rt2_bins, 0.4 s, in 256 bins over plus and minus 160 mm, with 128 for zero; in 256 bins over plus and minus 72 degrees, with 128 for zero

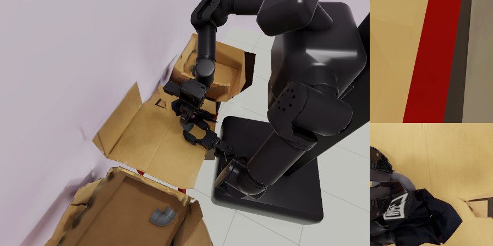R 336 11 165, 13 -8 -99, -34 -94 3, 9. L 323 16 114, 87 -48 -11, 46 87 -18, 57. Camera 231 543 1031, 11 -51 -86, -98 -21 0

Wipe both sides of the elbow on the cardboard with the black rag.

0 112 137 129 128 128 127 255 128 128 127 128 128 128 206
